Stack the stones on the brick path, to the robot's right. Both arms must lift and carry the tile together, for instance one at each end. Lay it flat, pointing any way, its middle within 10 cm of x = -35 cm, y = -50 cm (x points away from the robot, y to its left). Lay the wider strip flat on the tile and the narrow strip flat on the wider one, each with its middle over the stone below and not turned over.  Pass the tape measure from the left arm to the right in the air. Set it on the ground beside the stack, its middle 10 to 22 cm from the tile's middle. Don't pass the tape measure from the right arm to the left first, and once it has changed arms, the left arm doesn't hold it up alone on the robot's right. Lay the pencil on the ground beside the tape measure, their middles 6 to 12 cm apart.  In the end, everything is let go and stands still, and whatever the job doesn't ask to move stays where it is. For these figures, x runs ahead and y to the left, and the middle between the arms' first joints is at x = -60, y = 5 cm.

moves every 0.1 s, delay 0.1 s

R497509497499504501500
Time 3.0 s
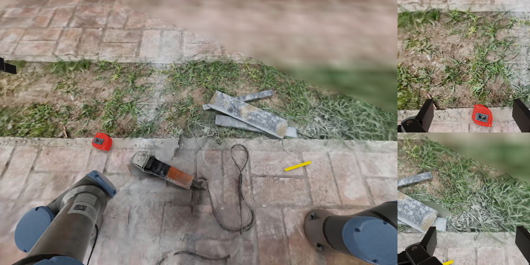C566 R639582324502587548600499498088 L371582333501587549600500497088

R493517493498507502500
R486534487495514504500
R482543483494517504500
R478552480492521505500
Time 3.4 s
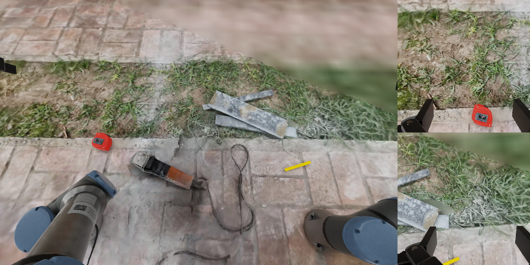C566 R636590321504589545599502486088 L371582333501587549600500497088

R478553479492522505500
R477555478492523506494
R477555478492523506494
R477555478492522506493
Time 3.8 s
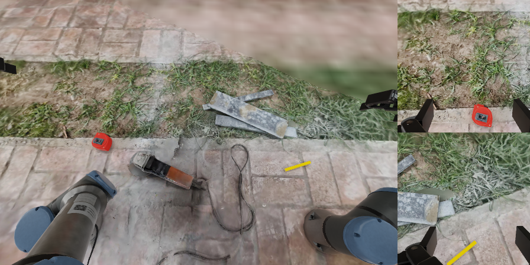C566 R628609314509594534591506459085 L371582333501587549600500497088

R477555479492522506500
R477555478492522506500
R477555478492523506500
R477555478492523506500
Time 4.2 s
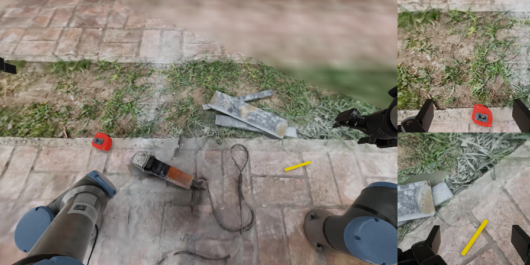C566 R620629306509597522576508435080 L371582333501587549600500497088

R477555479492523506500
R476555479492523506494
R476555478492523506494
R477555479492522506493
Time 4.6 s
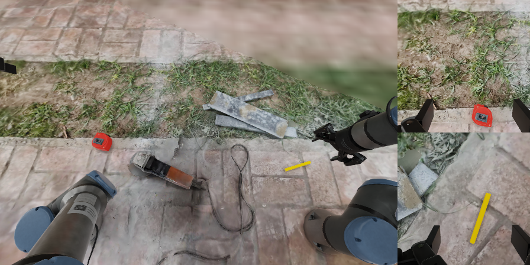C566 R612646299506599511556506417080 L371582333501587549600500497088

R478554480492522506500
R484549485494516504500
R489544489496511502500
R495534495499504501500
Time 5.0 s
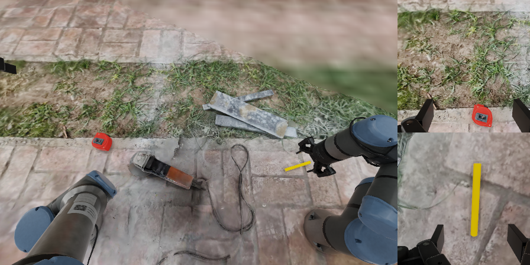C566 R604668292501600501531500405073 L371582333501587549600500497088

R497529497
R499516499
R500507499
hold
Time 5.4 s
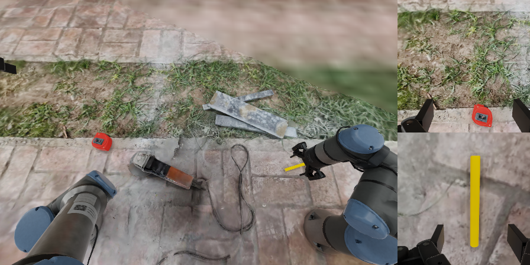C566 R603677291500600500528500404073 L371582333501587549600500497088

hold
hold
hold
R504505501500500500487
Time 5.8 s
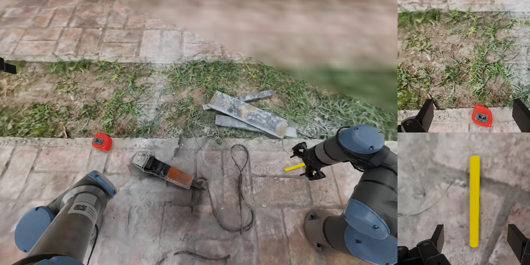C566 R603677291500600500528500404073 L371582333501587549600500497088

R507510502500500500487
R510515502500500499475
R509516501500500499487
R506515501500500500475
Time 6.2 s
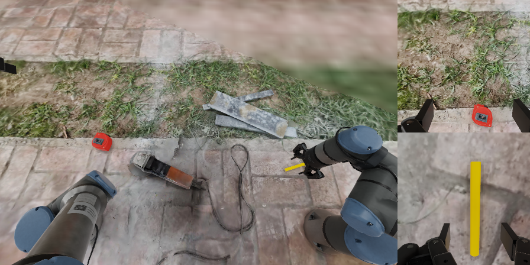C566 R605679291500600500528500404060 L371582333501587549600500497088

R503513500500500500487
R501507500500500500460
R501502499500500500465
R501500500500500500467
